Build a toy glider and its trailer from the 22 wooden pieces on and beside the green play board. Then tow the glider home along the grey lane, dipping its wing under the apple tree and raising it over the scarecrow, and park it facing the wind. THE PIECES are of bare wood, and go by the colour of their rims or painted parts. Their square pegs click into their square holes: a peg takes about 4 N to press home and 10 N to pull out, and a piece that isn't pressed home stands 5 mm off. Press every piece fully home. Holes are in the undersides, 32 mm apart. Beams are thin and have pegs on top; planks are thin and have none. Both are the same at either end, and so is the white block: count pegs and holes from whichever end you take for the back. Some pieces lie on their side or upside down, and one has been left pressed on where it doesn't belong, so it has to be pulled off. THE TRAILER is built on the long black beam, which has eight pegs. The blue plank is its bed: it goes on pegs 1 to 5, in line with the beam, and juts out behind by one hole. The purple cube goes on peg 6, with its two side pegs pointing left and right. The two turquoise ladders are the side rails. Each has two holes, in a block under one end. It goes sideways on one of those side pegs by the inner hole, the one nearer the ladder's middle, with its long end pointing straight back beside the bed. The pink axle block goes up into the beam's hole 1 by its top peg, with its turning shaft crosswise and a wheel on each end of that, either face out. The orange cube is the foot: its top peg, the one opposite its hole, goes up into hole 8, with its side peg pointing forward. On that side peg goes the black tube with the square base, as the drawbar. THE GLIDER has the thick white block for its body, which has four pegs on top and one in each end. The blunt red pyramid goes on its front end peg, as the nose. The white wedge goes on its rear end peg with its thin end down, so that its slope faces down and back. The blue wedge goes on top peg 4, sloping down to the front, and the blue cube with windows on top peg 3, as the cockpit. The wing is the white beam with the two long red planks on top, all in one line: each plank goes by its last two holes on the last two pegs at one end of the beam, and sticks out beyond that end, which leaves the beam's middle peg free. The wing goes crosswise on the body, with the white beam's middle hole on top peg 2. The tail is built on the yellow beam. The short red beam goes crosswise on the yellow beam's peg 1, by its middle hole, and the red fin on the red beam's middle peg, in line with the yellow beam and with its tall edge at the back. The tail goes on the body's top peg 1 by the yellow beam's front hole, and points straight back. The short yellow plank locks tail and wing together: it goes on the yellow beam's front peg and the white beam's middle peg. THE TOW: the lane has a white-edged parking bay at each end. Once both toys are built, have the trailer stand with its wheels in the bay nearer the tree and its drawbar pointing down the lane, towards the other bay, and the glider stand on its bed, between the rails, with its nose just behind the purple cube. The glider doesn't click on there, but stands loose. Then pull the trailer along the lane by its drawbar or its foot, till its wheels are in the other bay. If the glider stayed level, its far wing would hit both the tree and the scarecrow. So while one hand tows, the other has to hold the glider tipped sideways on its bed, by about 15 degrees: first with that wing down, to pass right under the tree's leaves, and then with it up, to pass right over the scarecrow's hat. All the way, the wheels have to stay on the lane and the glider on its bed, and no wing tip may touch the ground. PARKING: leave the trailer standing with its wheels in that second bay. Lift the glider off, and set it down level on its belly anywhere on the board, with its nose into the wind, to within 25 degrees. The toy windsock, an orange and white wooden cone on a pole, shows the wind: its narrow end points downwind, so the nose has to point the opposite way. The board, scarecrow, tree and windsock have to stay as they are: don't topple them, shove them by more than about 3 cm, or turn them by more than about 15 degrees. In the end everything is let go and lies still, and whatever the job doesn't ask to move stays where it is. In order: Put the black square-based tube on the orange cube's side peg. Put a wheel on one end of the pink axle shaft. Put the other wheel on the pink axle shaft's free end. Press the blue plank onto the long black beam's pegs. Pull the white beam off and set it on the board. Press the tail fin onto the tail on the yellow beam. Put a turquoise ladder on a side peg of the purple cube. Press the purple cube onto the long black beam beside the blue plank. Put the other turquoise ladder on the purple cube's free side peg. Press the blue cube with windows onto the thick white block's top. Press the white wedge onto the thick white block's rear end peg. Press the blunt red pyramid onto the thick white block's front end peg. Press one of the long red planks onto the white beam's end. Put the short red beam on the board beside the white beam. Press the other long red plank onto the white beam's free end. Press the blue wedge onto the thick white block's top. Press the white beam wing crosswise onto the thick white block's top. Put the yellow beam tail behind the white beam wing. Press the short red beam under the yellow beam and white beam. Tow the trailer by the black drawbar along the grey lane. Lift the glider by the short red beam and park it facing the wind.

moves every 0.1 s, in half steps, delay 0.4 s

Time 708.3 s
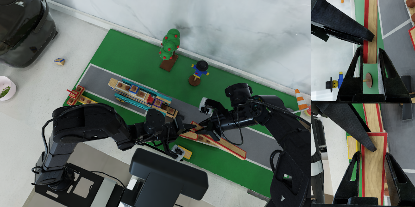C573 R539652270443582492546540580031 L536652271594531516475592469016

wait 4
R500500500 L501498502
R499500498 L501500502
L501500502500498500519
L501500502500498500519
L501502502500498500515
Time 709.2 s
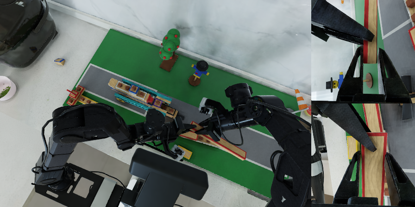C573 R539652270443582492546540580031 L536652271594531516475592469016

R496498491 L500510504
R497498493 L500514504
R498498494 L498510505
R499498496 L497506503
L474498499
